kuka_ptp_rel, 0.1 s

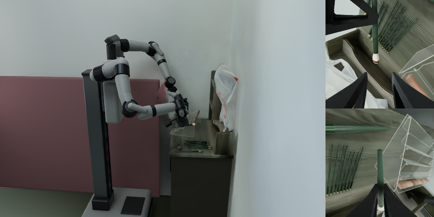R joints -20 33 -25 -101 -101 -71 -9, 440 -57 129, 10 60 -79, -36 77 53, 8. L joints -84 30 -110 -91 -10 6 -3, 459 23 179, 46 -46 -76, -36 68 -64, 32. Camera 463 -1760 865, -8 94 -34, 100 9 0

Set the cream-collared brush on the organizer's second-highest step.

R: PTP_REL {A1 -0.52, A2 -0.48, A3 -0.31, A4 0.46, A5 0.17, A6 -0.27, A7 0.37}
R: GRIP(0.0)
L: PTP_REL {A1 0.08, A2 -0.07, A3 -0.01, A4 0.15, A5 -0.07, A6 0.07, A7 0.03}
L: GRIP(31.7)
